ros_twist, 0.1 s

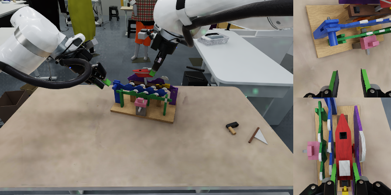R 581 -45 204, 10 36 -93, 96 -27 0, 26. L 507 164 182, 12 -61 -78, -34 -76 55, 41. Camera -75 5 557, 79 -3 -61, -2 -100 2

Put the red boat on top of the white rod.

right_twist: {linear: {x: -0.003, y: -0.005, z: -0.029}, angular: {x: 0.00, y: 0.00, z: 0.00}}
right_gripper: {position: 0.001}
left_twist: {linear: {x: 0.000, y: 0.000, z: 0.000}, angular: {x: 0.00, y: 0.00, z: 0.00}}
left_gripper: {position: 0.040}
